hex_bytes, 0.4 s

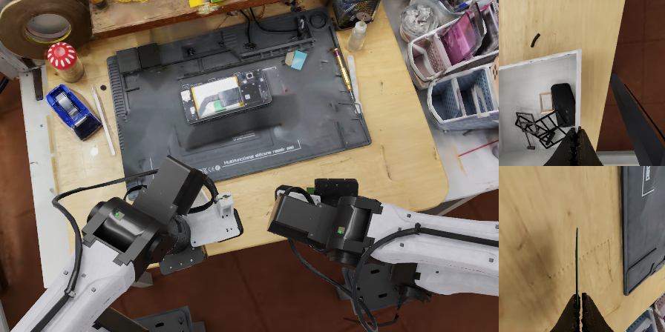R 107 827 199, 7 82 56, 0 -57 82, 5. L -129 782 118, 14 98 12, 31 7 -95, 2. Camera 868, -4 96 29, 100 5 0

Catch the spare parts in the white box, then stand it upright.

7FF7E68287B77E280BFF17B37758277E27FC800FE7
